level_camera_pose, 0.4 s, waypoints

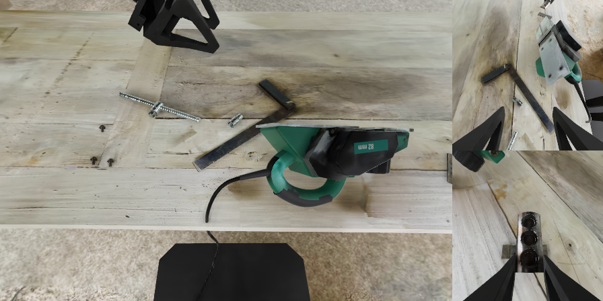R 546 350 179, -68 61 41, 50 -3 87, 31. L -22 160 283, 75 66 0, 1 0 -100, 55. Base. Camera 416, 0 87 50, 100 0 0
R636587295432561541550497587031 L495540321575566500501500400055 B500500500

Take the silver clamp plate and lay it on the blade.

R636595294432561540550498587018 L494540321575566500501500400056
